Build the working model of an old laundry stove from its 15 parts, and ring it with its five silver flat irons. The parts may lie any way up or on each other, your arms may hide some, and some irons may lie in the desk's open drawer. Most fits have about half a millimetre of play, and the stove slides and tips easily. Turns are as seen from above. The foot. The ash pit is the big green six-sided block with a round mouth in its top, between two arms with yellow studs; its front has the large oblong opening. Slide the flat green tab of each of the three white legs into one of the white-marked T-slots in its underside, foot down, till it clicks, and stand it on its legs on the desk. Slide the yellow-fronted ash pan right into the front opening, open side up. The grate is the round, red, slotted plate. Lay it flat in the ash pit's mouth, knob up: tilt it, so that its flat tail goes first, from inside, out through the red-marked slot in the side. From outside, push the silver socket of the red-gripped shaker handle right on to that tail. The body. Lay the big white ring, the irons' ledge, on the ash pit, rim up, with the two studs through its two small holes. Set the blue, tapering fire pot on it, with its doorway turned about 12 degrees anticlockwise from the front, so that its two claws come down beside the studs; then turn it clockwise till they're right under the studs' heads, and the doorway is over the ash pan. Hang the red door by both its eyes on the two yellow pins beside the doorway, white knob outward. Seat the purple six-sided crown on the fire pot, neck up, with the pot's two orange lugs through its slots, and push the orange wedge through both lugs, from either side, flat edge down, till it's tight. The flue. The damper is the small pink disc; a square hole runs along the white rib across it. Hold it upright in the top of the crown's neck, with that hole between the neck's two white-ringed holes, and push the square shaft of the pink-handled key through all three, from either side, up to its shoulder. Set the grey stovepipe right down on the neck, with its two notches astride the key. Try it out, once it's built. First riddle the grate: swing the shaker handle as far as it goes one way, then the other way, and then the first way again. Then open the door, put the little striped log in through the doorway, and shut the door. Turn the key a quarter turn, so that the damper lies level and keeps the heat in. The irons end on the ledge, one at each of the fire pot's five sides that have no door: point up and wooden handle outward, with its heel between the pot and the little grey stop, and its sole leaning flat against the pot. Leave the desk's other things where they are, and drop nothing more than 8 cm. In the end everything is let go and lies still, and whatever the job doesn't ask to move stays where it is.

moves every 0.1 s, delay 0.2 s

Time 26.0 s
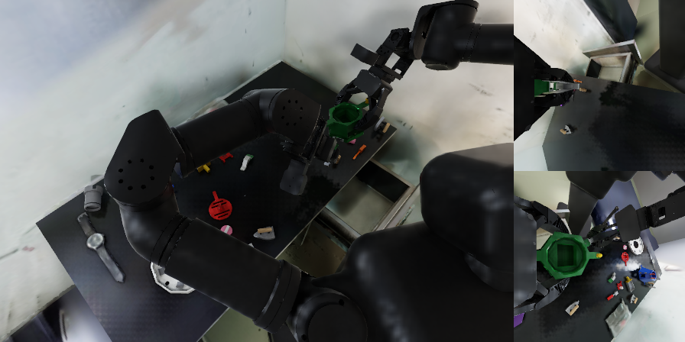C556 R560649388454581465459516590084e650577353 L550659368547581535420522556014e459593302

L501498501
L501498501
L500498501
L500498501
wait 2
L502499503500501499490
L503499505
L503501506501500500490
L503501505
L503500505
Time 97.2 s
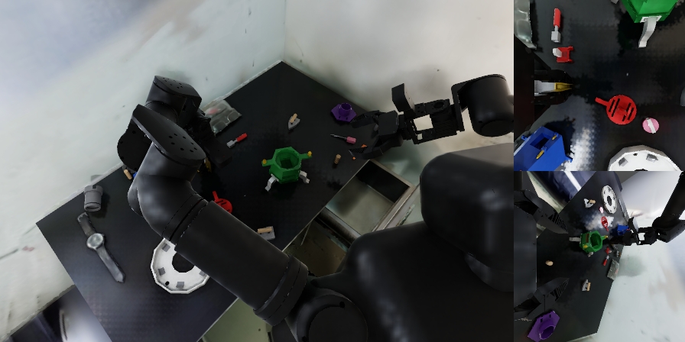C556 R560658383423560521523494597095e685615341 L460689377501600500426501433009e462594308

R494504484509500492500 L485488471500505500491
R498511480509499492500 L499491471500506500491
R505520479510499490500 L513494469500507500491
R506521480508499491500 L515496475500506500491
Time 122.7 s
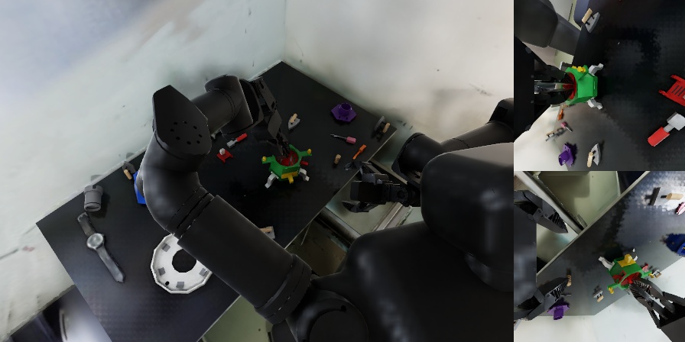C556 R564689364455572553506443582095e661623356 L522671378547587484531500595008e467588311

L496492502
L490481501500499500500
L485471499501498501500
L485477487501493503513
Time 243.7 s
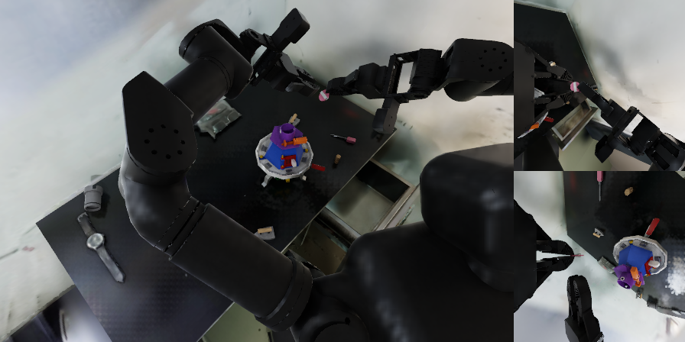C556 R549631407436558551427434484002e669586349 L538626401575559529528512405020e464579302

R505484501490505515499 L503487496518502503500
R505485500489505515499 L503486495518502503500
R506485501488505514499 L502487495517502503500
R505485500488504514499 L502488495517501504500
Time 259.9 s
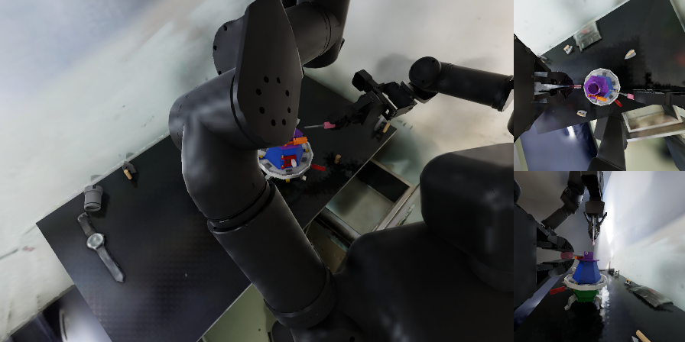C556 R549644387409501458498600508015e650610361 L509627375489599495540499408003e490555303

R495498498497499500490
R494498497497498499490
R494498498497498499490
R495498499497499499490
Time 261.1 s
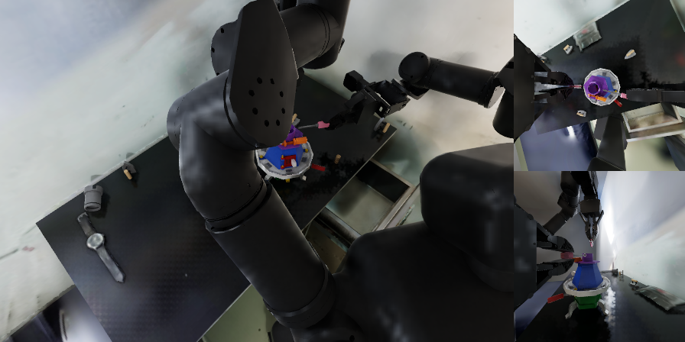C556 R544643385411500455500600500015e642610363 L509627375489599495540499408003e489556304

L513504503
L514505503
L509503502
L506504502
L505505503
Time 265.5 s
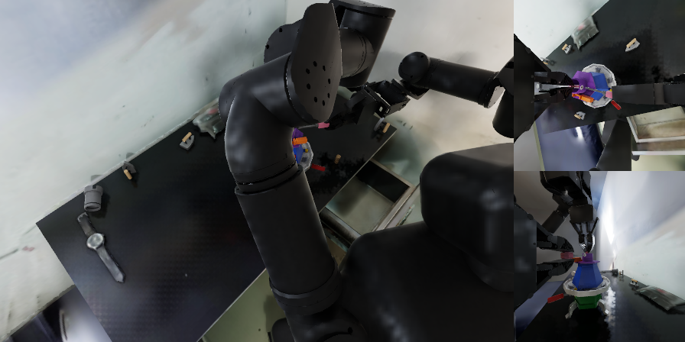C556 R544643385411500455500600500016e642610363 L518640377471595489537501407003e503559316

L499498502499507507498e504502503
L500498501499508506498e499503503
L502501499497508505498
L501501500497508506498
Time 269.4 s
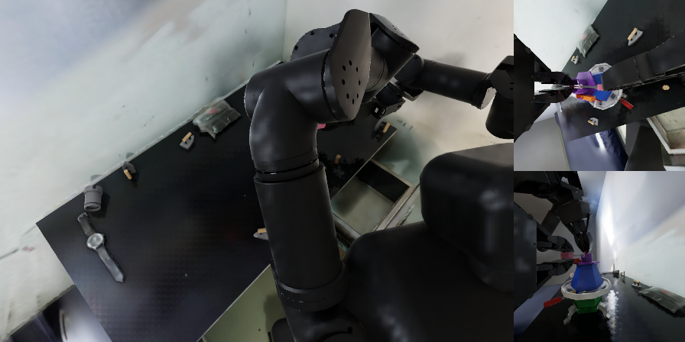C556 R542642384411498454499600497016e638611363 L518639377451587491520501402003e510560318

R496500499
R497500500
hold
hold
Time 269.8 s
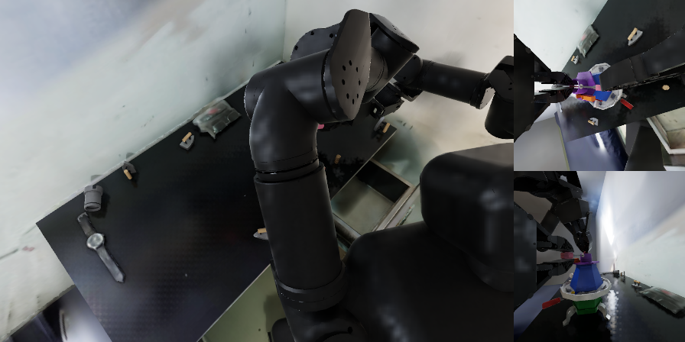C556 R540643384411498454499600497016e638611363 L518639377451587491520501402003e510560318

hold
R495500499
R491500498502501500490
R490500498
R491500498
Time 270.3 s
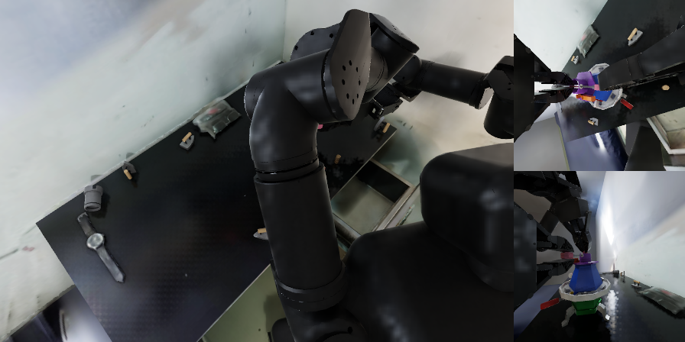C556 R539643384411498454499600497016e637611363 L518639378451587491520501402003e510560318

R490500498
R490500498
R491500498
R492500498
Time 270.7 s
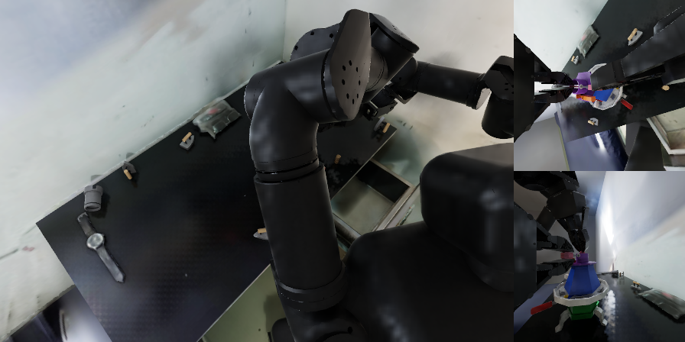C556 R535643383411499454499600498016e636611363 L518639378451587491520501402003e510560318

R494500499
R494500499
R494500499
R493500499
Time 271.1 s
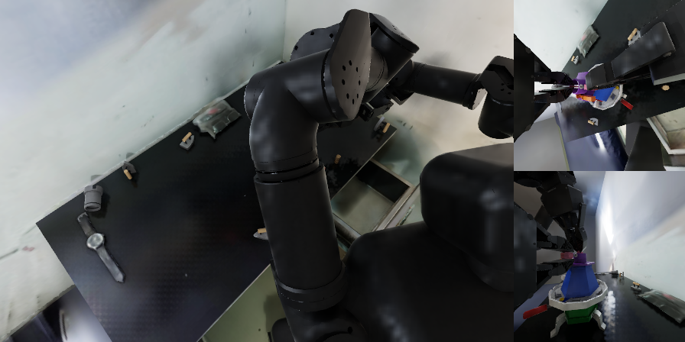C556 R532643382411499454499600498016e634611363 L518639378451587491520501402003e510560318

R495500499
R498500499
hold
hold
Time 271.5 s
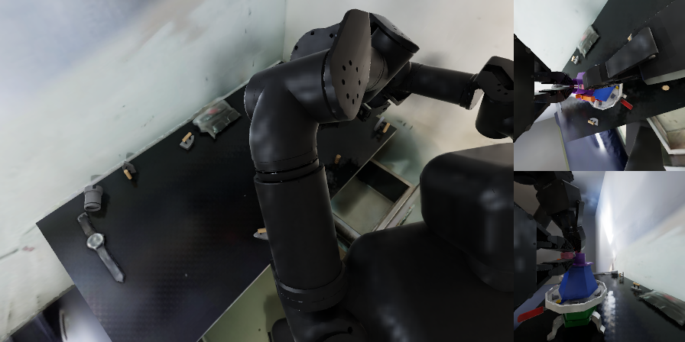C556 R530642382411499454499600498016e633611363 L518639378451587491520501402003e510560318

hold
R500500500500500500514 L500500500500500500514
R500500500500500500512 L500500500500500500510
R504500502500500500509 L502496500500500500506
R507500504 L504493501
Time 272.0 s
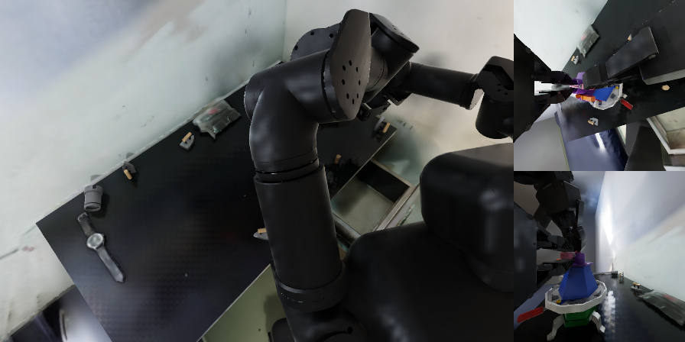C556 R530642382411499454499600498020e633611363 L518639378451587491520501402008e510560318

R510501505 L505489503
R511500506 L505489503
R510499506 L504490502e500500500
R508499505 L504492502e499501501
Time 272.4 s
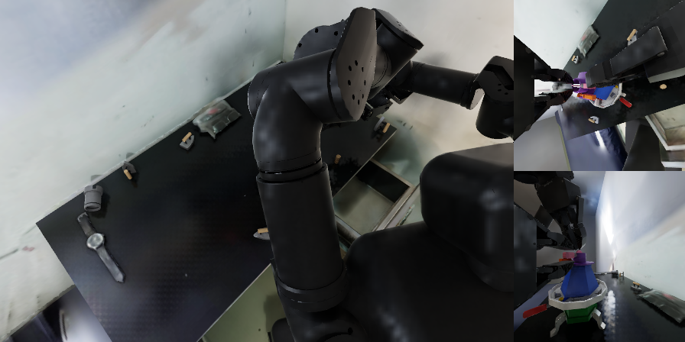C556 R533643383411499454499600498026e633611363 L519636377452587490520500402012e511559317

R507499504 L504494501
R507499504 L503494502
R507499504 L503494502
R507499504 L503493502
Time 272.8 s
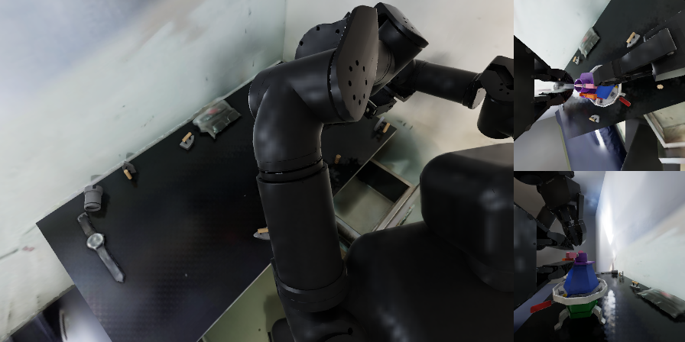C556 R535643384411499454499600498026e634611363 L521633378451587490520500402012e512559317

R505499503 L502495502
R503499502 L501498502
R502499501
R501499501
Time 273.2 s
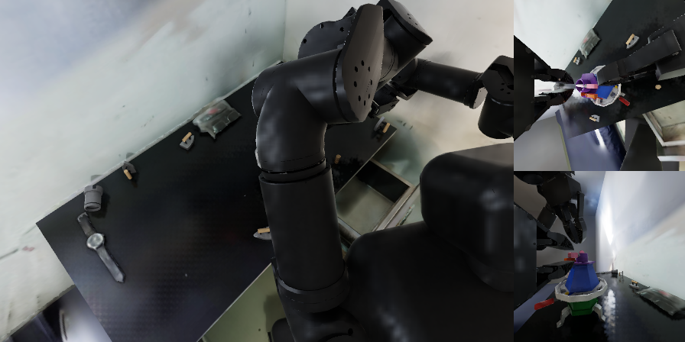C556 R537643385411499454499600498026e635611363 L522631378451587490520500402012e512558317

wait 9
R504500500505502500500 L486504496500504499540
R507501499510504500500 L472509493500508498540
R506497497508503501500 L475508492499506498534
R504497493507501501500 L476508491499507498517
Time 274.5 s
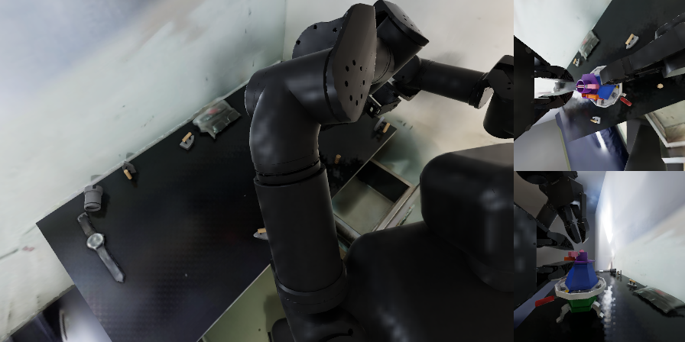C556 R539644386410502457500600504026e638610363 L518633378452587493516501401030e509558315

R505498495510502500500 L470510491500509498507
R508499496512504500500 L465511489500509498500
R504498496507502500500 L478507492499506499500
R504498494506501500500 L478507492499506499500
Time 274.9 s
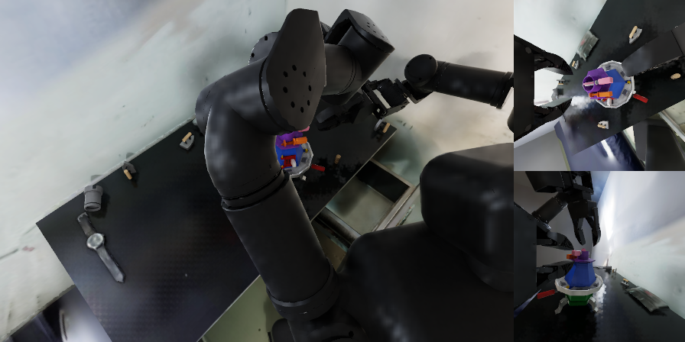C556 R541643386408508462501598518026e650608361 L507636375454589499503501400056e495557309

R505499496510502499500 L471509491500509499500
R508498496512503500500 L464512488500509498500
R504498496508501500500 L478508492499505499500
R504499495507501500500 L478508492499505499500
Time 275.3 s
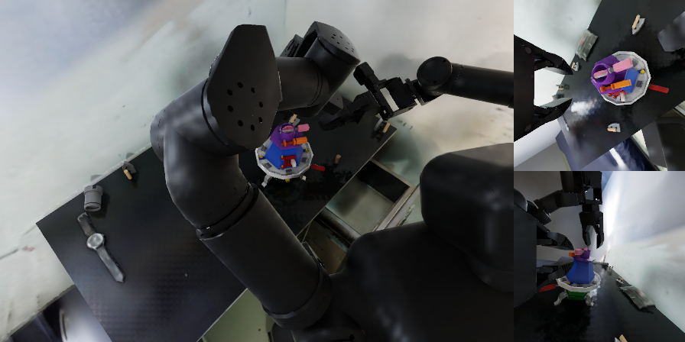C556 R544644385407513467503595531026e659606358 L496639372456590505491501400056e483558302

R506499496510502499500 L471509491500509499500
R508498496511502499500 L465512488500509498500
R504497496507501500500 L478508492500505499500
R504498496508501499500 L478508492500505499500
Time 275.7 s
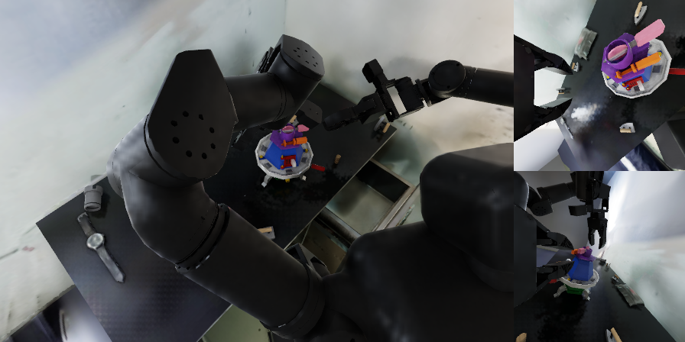C556 R547644385406519472506590543026e666605355 L486643369458590510480501402056e472561293

R506500497511501498500 L472509491500509499500
R507497496512501499500 L465512488500509499500
R504498496507501499500 L478508492500505499500
R504498496507501499500 L479508492500505499500
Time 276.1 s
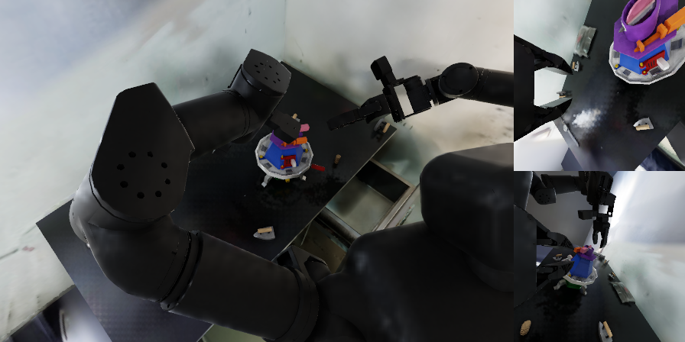C556 R550644384406525478509583555026e671604352 L475646367461591515468502405056e464566283

R505499496510501498500 L472509492501509500500
R507498496512501498500 L466512489500509499500e478530471
R504498496507500499500 L478508493500505499500e485522482
R504498496507500499500 L478508493500505499500
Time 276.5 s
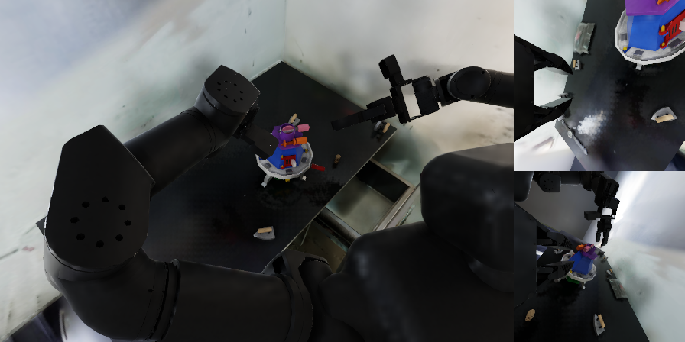C556 R552644383406531483513574566026e676603349 L464650364463591520457502410056e457573274

R506499497510500498500 L472509492501509500500
R507498496512501497500 L466512490501508499500
R503498496508501498500 L479507493500505499500
R503498495507499499500 L478506494501505499500
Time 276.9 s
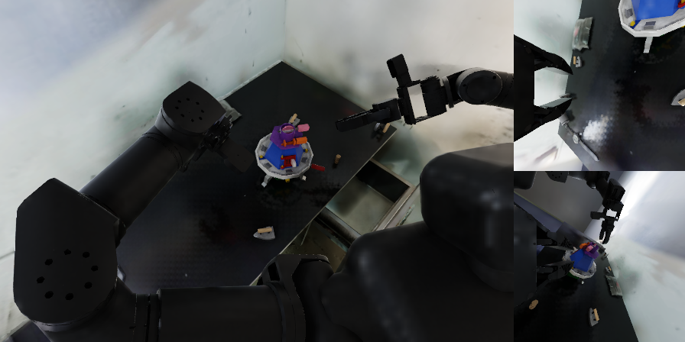C556 R555644383407536489516564575026e680602346 L453653361465591525446503416056e451583265

R506499497510500497500 L472508493502508500500
R508498497511500497500 L467512490501509499500
R504497496507499498500 L479507494501506499500
R504499497507500498500 L478506495501505500500
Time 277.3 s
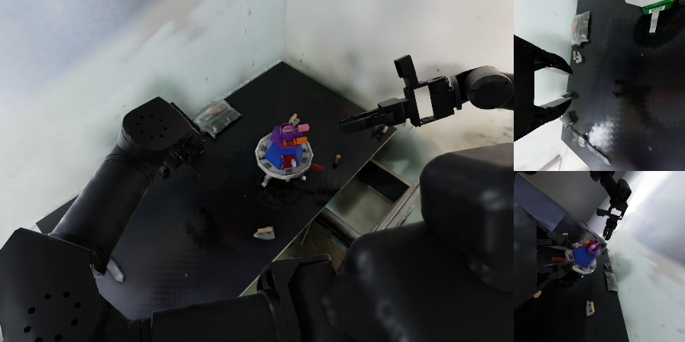C556 R558644382409541495519553583026e683602343 L443657358469590529437503422056e448592258

R506500496510500496500 L472509493501508501500
R507499496511499496500 L466511490501508501500e500505491
R503498496507499498500 L478507493501505500500e500503494
R503500496507500497500 L478507494501505500500
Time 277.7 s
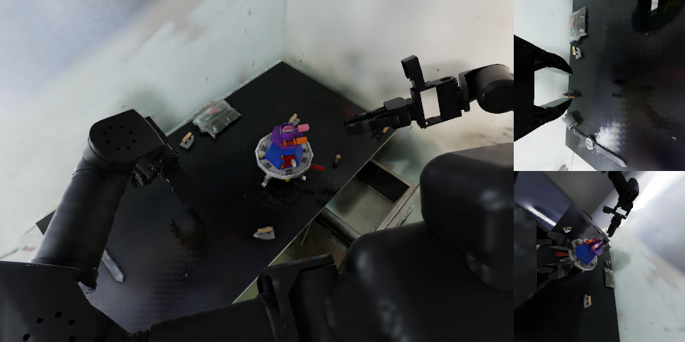C556 R560644382411545501521540589026e686601340 L432660355472589534428504430056e447596255

R504502496510499496500 L472509492502509501500
R504502496511498495500 L466511489501509501500
R502502497507499497500 L478507492500505500500
R500503497507499497500 L479507494501505500500
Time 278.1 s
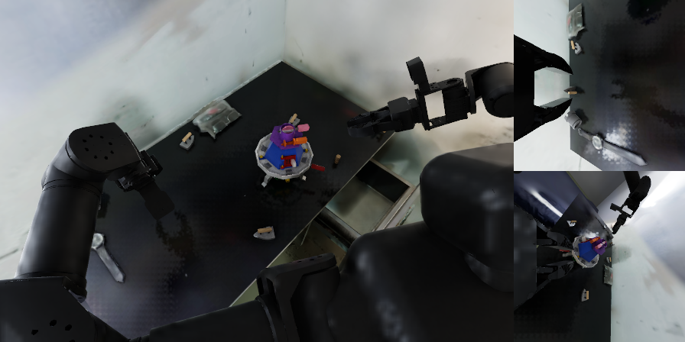C556 R562645381414550507523527594026e688600338 L421664352475588540420505440056e447597253

R500506498509499496500 L473509494502508501500
R499507497510498495500 L467511490502508502500
R499506497506499496500 L480508494501505501500
R499506496505499497500 L480508493501505501500
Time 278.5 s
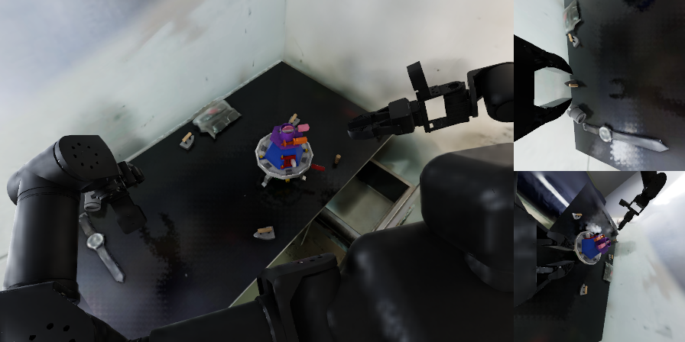C556 R563647382417554513523513596026e689600337 L410667350478587544414504449056e447598253

R498507496506498496500 L474509494502509501500
R498508496507498495500 L467512489502509502500
R498505497505499497500 L480508494501505501500
R499502496 L478510492500505502500
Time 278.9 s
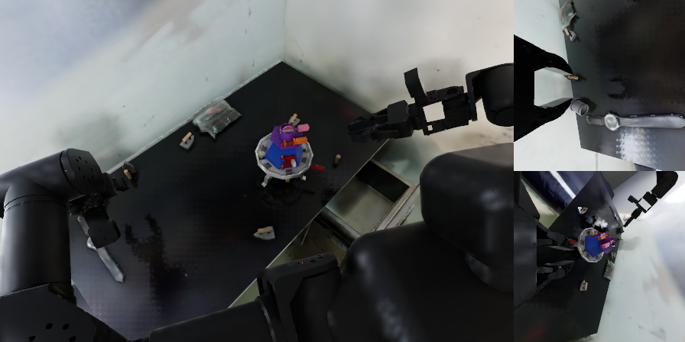C556 R563649382420557518523502597026e688599337 L400670347481585549409504459056e447599253

R499501497 L476509495502508501500
R499501497 L475511492502506502500
R499501497 L480510494502505501500e499501504
R499501498 L488508495
